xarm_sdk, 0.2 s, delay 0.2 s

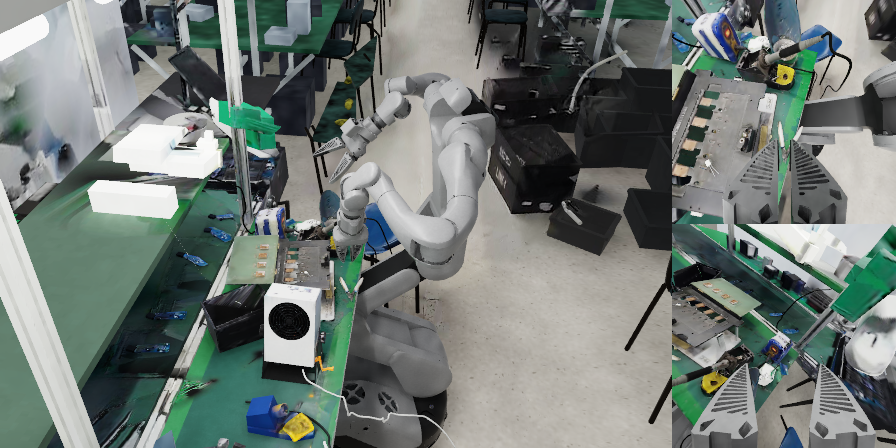R 362 -256 259, 75 3 -66, 35 -87 35, 119. L 319 103 134, 0 -34 -94, -100 -5 1, 20. Camera 502 1573 1275, -8 -82 -56, -100 10 0
right.set_servo_cartesian([362.4, -255.9, 258.5, 151.9, -41.4, 41.4])
right.set_gripper_position(841)
left.set_servo_cartesian([318.8, 103.2, 133.6, 179.1, -19.8, -86.7])
left.set_gripper_position(140)

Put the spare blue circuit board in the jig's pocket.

left.set_servo_cartesian([299.3, 86.9, 96.8, 180.4, -14.4, -103.9])
left.set_gripper_position(153)
